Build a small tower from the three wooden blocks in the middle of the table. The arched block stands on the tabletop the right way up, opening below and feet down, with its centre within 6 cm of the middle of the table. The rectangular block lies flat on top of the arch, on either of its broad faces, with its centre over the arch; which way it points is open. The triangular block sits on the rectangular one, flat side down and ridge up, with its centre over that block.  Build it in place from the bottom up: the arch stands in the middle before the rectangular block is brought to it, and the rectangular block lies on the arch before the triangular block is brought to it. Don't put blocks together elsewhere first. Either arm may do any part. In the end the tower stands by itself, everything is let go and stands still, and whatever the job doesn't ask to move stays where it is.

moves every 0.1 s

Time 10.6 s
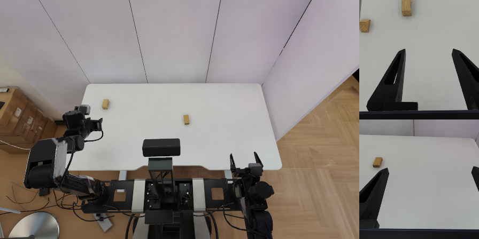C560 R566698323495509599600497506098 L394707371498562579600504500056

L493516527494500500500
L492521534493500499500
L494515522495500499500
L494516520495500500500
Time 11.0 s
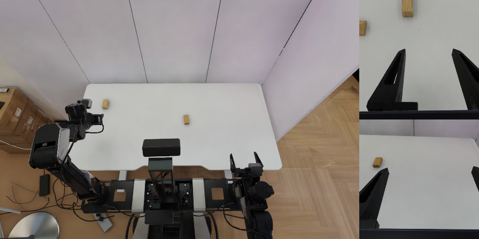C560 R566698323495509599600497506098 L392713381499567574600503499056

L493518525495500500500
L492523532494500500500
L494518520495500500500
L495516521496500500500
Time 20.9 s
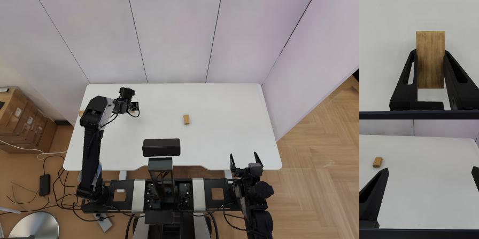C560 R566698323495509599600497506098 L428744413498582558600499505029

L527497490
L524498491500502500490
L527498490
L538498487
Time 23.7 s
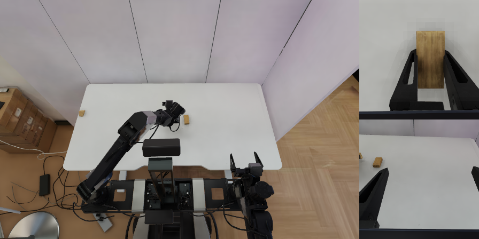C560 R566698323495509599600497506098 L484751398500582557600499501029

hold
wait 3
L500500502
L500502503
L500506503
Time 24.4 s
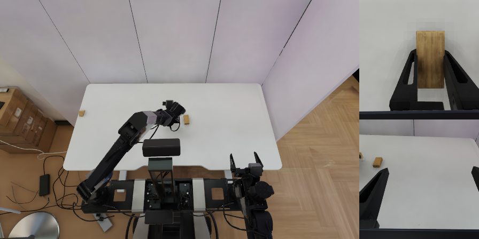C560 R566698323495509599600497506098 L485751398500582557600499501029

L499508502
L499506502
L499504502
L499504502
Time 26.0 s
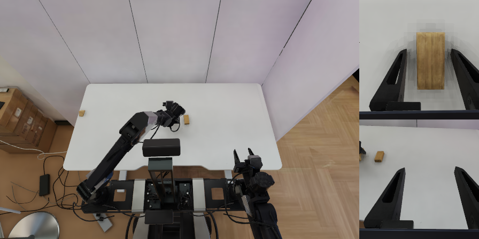C560 R565697329492522597600498509058 L485754399500582557600499501053

R488506534480496500500
R485509535481497500500
R480509528485493499500
R483510527487497499500
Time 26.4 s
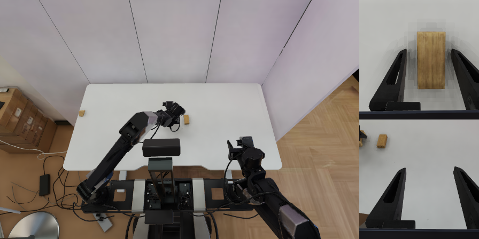C560 R560700340488543590599500513057 L485754399500582557600499501053

R483511528489499499500
R479514531487498498500
R486510520491499499500
R485511520493499499500 L499493498
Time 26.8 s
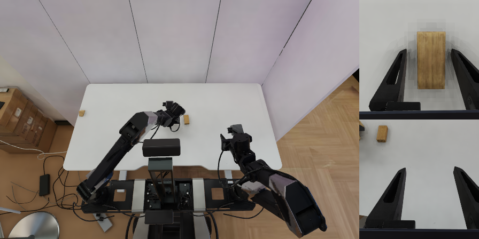C560 R553704349488554583599500514057 L485754399500582557600499501053

R482513523493500499500 L497486496
R478519528490500498500 L497480495
R484513519494499499500 L499485496
R484513518495499499500 L493483494
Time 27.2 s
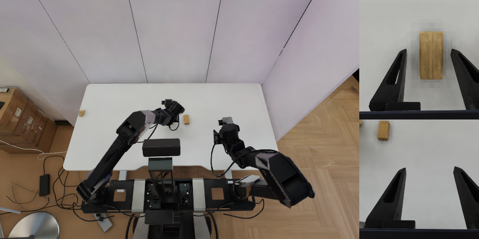C560 R547709357490562578599500514057 L484748398500582558600499501053

R481515521494500500500 L487479491
R477521526493501499500 L483474490
R485515518495500499500 L489479495
R484516516495500499500 L484484496
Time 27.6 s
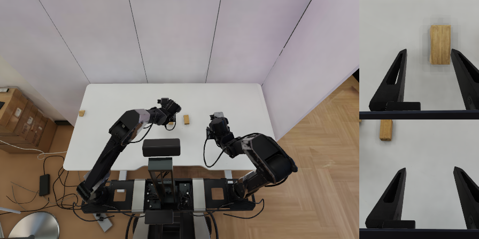C560 R540715365491568573599500513057 L479740394500582558600499501053

R482517520496501500500 L478486494
R477523524494500499500 L472484492
R485517516496500499500 L481485496
R485516516497501500500 L480488496
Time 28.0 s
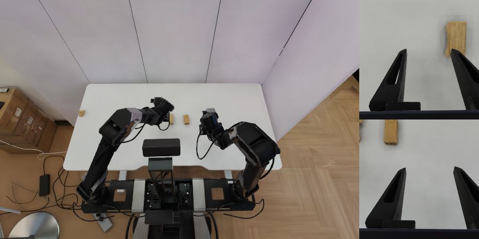C560 R533722372492572569599500512057 L471735391500582558600499501053

R482519519496501500500 L475491495
R478525523495500499500 L468490494
R485517516496500499500 L478491497
R486518514496501500500 L478492496
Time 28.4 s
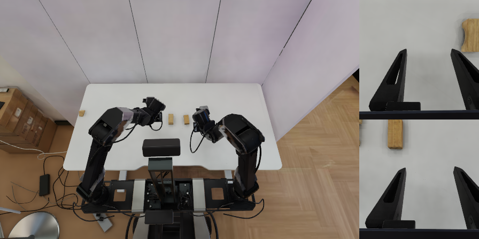C560 R527729378493575565599500511057 L462732389500582558600499501053

R482519519497501500500 L474494495
R478525523496500499500 L467494494
R485519515497500499500 L477494498
R486518515497501500500 L477496497
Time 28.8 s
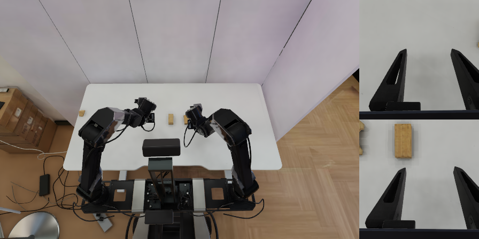C560 R520736385494578562600500510057 L452730387500582557600499501053

R483519518497501500500 L475497496
R481522520497500500500 L470497496
R485519515 L476496498
R488514512498500500500 L481497498
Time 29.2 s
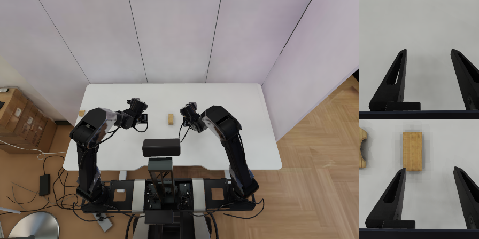C560 R515743391495580560600500509057 L443729386500582557600499501053

R489511511 L484499498
R490510509498500500500 L486499498
R492509507 L489499499
R493507506 L491499499
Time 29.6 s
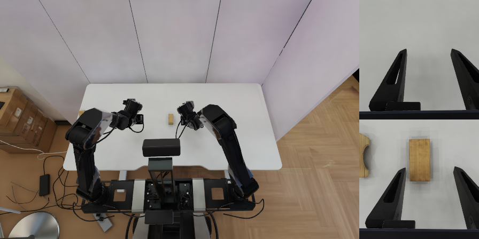C560 R512746394495581558600499509057 L439729385500582557600499501053

R494506505 L492499500
R494506505 L493499499
R495506504499500500500 L493499499
R495506504 L493499499
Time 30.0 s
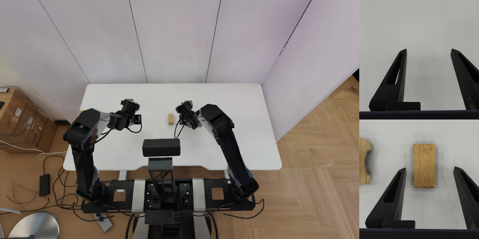C560 R510748396496581558600499509057 L436729384500582557600499501053

R496504503 L495499500
R497502501 L497500500
R498501500 L499500500
R498501500
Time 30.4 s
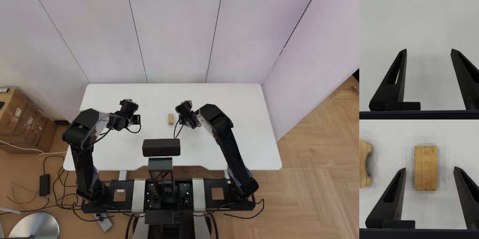C560 R510749397496581558600499508057 L435729384500582557600499502053

R498501499
R498501499
hold
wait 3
R500505502499499500500
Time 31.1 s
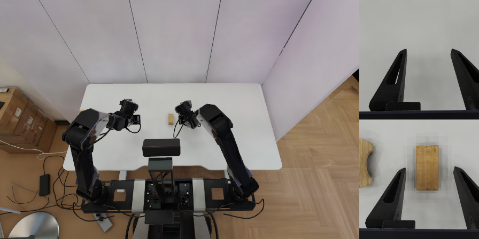C560 R509749397495582557600500509057 L435729384500582557600499501053

R499510504
R501509503
R501508503
R501506504
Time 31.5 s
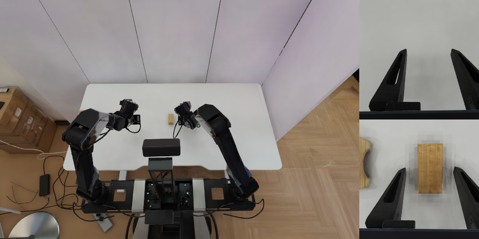C560 R508752397495583556600500509057 L435729384500582557600499501053

R501507505
R502507504
R502507504
R502507503
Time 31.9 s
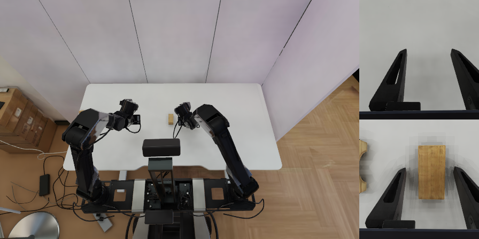C560 R508755398495583556600500509057 L435729384500582557600499501053

R502505503
R502502502
R502499502
R502499502
R501499502
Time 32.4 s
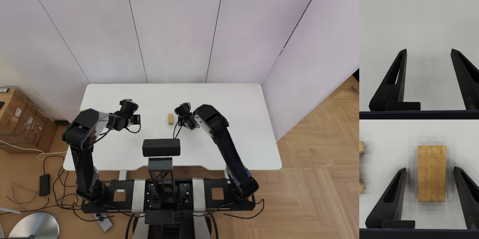C560 R508756398495583556600500509057 L435729384500582557600499501053

R501499501
hold
hold
R501500501500500500460 L487502505
R500500500500500500460 L475504509
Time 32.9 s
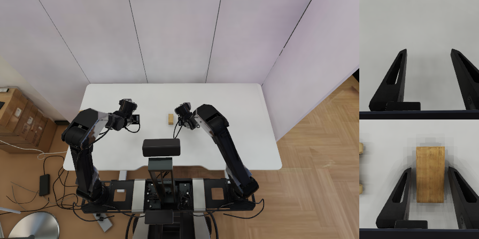C560 R509756398495582556600499509036 L432729385501582558600499500053

R500500500500500500471 L463506511500499500500
R499499500500500500486 L462507510
R499500500500500500486 L461508511
R500500500500500500486 L476506507
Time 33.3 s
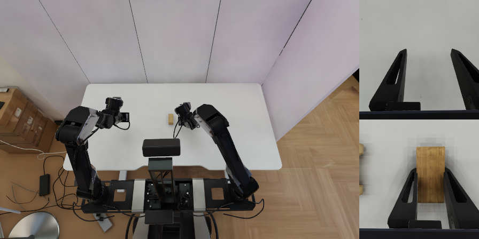C560 R509756399495582557600500509029 L419731389501581558600499500053

L476507506499499500500
L472507508
L461509511
L474507507
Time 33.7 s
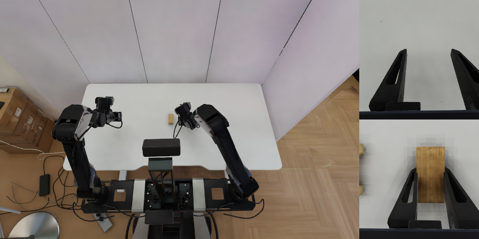C560 R509756399495582557600500509029 L408733391501582557600499500053

L476506508500500500500
L472505511
L461507513
L475505509
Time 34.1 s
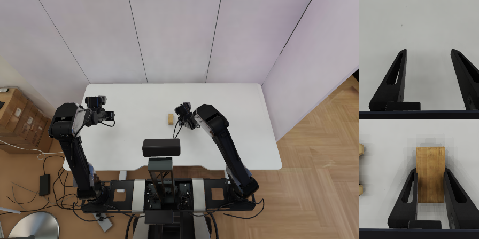C560 R509756399495582557600500509029 L397735394502582558600499498053

R498494500 L476505509
R496489499 L473506511
R495484500 L461508513
R495487501 L475507507
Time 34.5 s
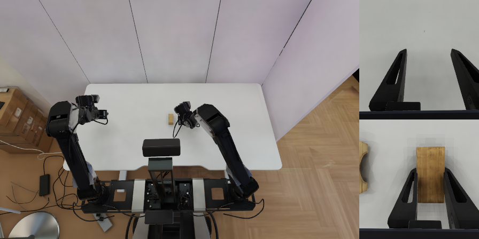C560 R508753398495583556600499510029 L386737397501581558600499498053

R490487500502501501490 L476506508499500500500
R485486497501502501490 L473507510
R479482496501502501490 L461508513
R485486498 L474507507
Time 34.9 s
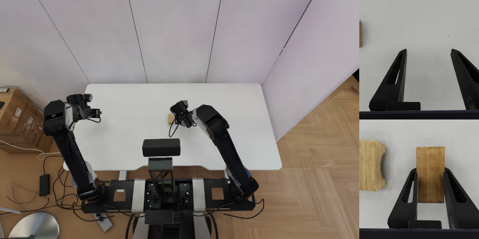C560 R503749397496582557600500507029 L376739400502582558600500497053

R485489498 L476507508
R482491496500502500490 L473508510
R476489495 L463508513501500500500
R482492497 L475507507
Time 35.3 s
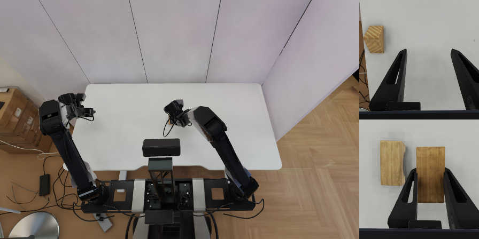C560 R497745395497582557600500505029 L365742403502581558600500497053

R484497497500501500490 L476507508
R483499496 L474509509
R478498496500501500490 L469509511
R481498496 L474509507
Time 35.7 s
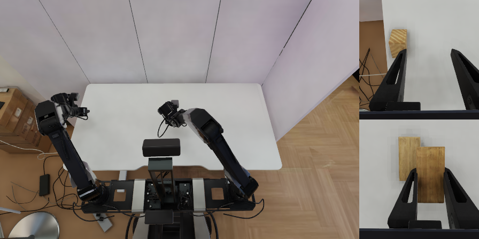C560 R491744394498582557600500503029 L355744406502581558600500496053

R487500499501501500490 L481507507
R490503499 L485506506
R491504499 L488507505499501500500
R492504499 L489507503
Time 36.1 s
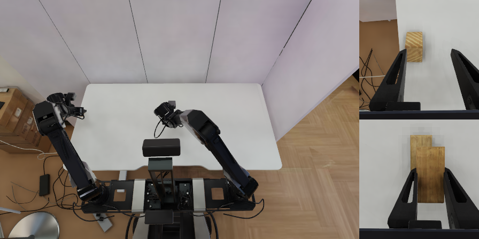C560 R487745393499582557600500502029 L350746407503582558600500496053

R494502500 L491505503
R495502500500501500490 L492505503
R495502500 L493504503
R494502499 L493504503
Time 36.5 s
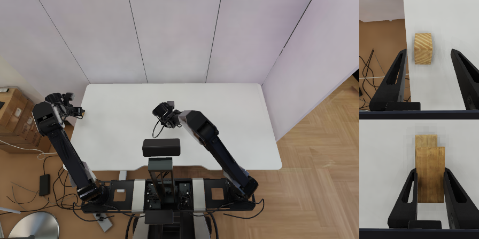C560 R486745393499582557600500501029 L347747408503582558600500495053

R495502499 L494504502
R497502499 L496503502
R498501500 L498502501
hold
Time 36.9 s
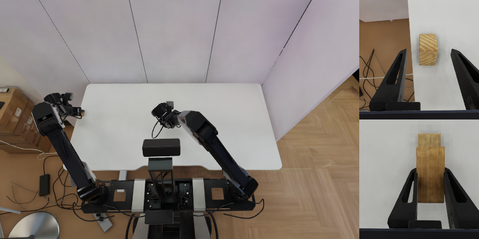C560 R485745393499582557600500501029 L346748409503582558600500496053

hold
hold
hold
hold
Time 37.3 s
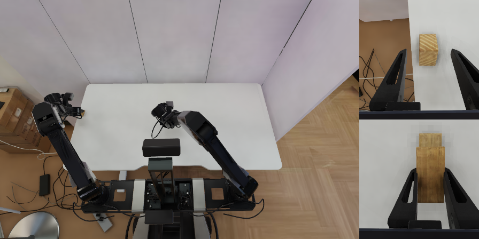C560 R485746393499582557600500501029 L346748409503582558600500496053

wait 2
R501501504 L500505501
R501501508 L501509503500501500500
R502503511500501500490 L501512504
R504503512 L501511505501502500500
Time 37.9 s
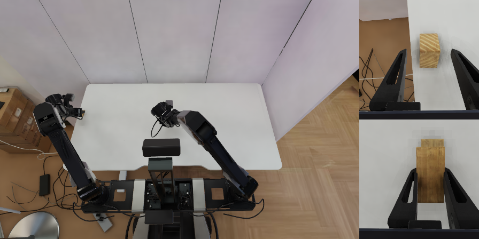C560 R484746395499582558600501500029 L345752409504582557600499495053

R504504510 L501509505
R503504507 L501507504
R502505505 L501507504
R502505505 L502505504
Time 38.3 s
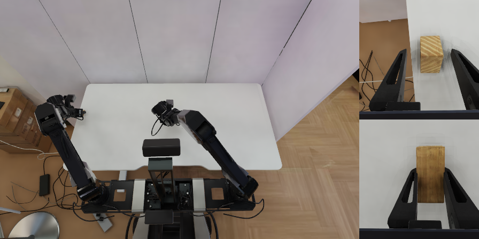C560 R485748397500582557600500500029 L345755410504582558600499494053

R502505504 L502505503
R502504503 L501505502
R501502502 L501503502
R501501502
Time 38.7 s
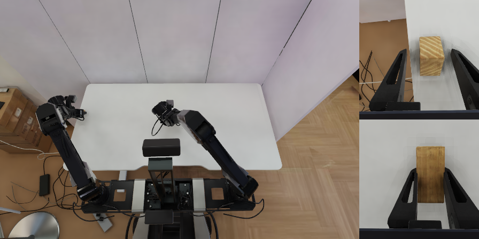C560 R485749398500582557600500500029 L346756410504582558600499493053

R501500502
R501500502
R501500502
R501500502
R501500501
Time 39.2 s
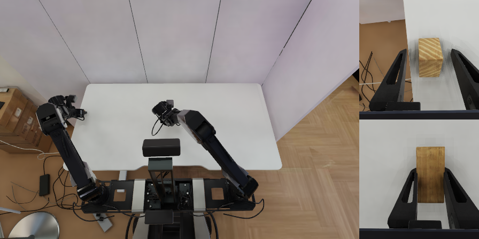C560 R485749398500582557600500500029 L346756411504581558600500493053

hold
hold
R501500500500500500526 L500500500500500500460
R501500500500500500526 L500500500500500500460
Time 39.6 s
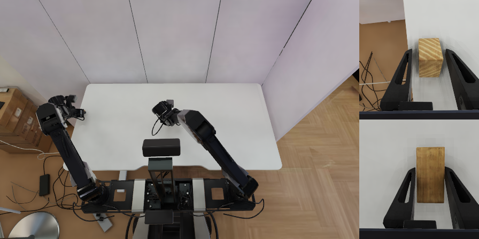C560 R485749398500582557600500500043 L346756411504581558600500493032

R500500500500500500519 L500500500500500500469
R500500500 L500500500500500500486
L500500500500500500486
L500500500500500500486
hold
R501494498 L508489498
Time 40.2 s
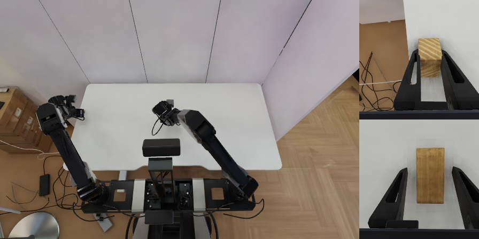C560 R485749398500582557600500500053 L346756411504582558600500493024

R501489496 L517479496
R502484495 L528476496
R502482495 L534480496
R504483494 L538486493
